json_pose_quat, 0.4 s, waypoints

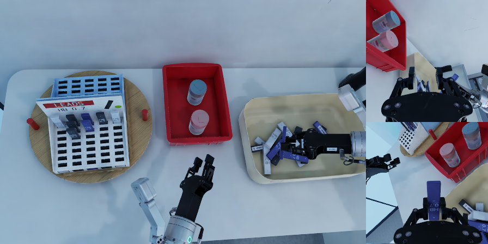R 507 -124 183, 15 88 -46, 77 -40 -50, 19. L 459 86 185, 92 -38 -13, -7 -47 88, 35. Camera 300 203 868, 35 -10 -93, -3 -99 10
{"right": {"position": [0.507, -0.124, 0.183], "rotation": [0.438, -0.787, -0.331, -0.282], "gripper": 0.019}, "left": {"position": [0.459, 0.086, 0.185], "rotation": [0.445, 0.705, 0.260, 0.487], "gripper": 0.035}}

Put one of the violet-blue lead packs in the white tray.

{"right": {"position": [0.493, -0.093, 0.183], "rotation": [0.526, -0.765, -0.203, -0.311], "gripper": 0.006}, "left": {"position": [0.453, 0.056, 0.175], "rotation": [0.523, 0.624, 0.299, 0.497], "gripper": 0.036}}
